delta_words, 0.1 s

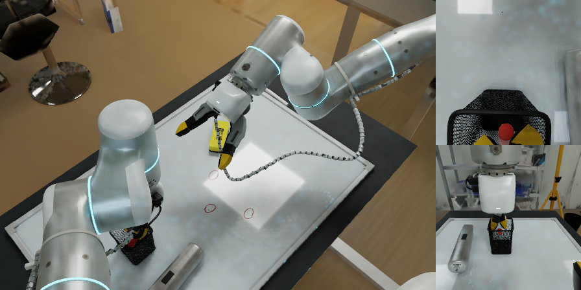R -55 817 600, -62 42 -66, -73 0 69, 133. L -202 925 431, -4 100 -4, 69 0 -72, 16. Camera 1018, 0 79 61, 100 0 0

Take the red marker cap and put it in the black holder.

R right 0 open 1 L right 1 down 15 tipaway 0 close 16
